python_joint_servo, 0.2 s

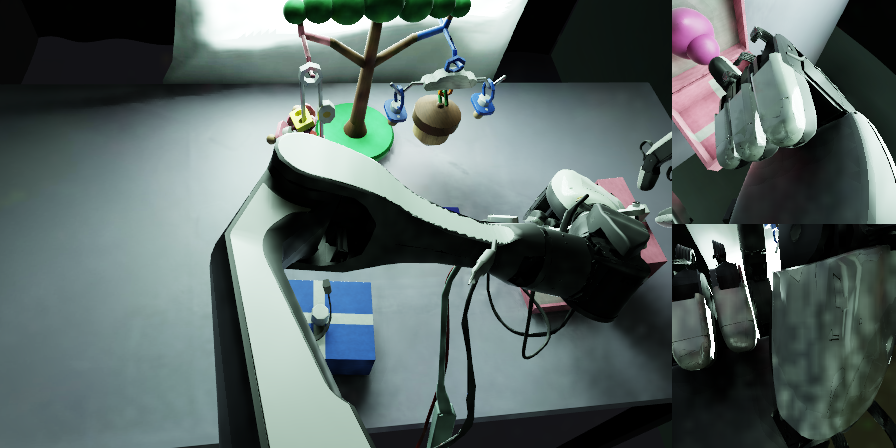R joints -67 -24 54 -4 44 -15, 382 -295 163, -4 55 -84, -100 -8 0, 34, tips 14 101 78, 14 41 83, 21 74 13, 39 72 5, 56 71 -7. L joints 21 -116 66 -96 -65 158, 341 -182 78, -14 -31 -94, 91 -41 0, 52, tips 23 -109 81, 26 -31 83, 20 -73 15, 36 -72 4, 53 -71 -8. Camera -5 209 702, 54 -14 -83, -9 -99 11
right.servo_j([-1.161, -0.423, 0.941, -0.075, 0.773, -0.262])
right.gripper.move(0.034)
right.move_thumb(0.014, 0.101, 0.078)
right.move_index(0.014, 0.041, 0.083)
right.move_middle(0.021, 0.074, 0.013)
right.move_ring(0.039, 0.072, 0.005)
right.move_little(0.056, 0.071, -0.007)
left.servo_j([0.366, -2.029, 1.145, -1.683, -1.140, 2.764])
left.gripper.move(0.052)
left.move_thumb(0.023, -0.109, 0.081)
left.move_index(0.026, -0.031, 0.083)
left.move_middle(0.020, -0.073, 0.015)
left.move_ring(0.036, -0.072, 0.004)
left.move_little(0.053, -0.071, -0.008)

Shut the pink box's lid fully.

right.gripper.move(0.032)
right.move_thumb(0.014, 0.101, 0.079)
right.move_ring(0.040, 0.072, 0.005)
left.servo_j([0.391, -1.961, 0.997, -1.642, -1.225, 2.741])
left.gripper.move(0.059)
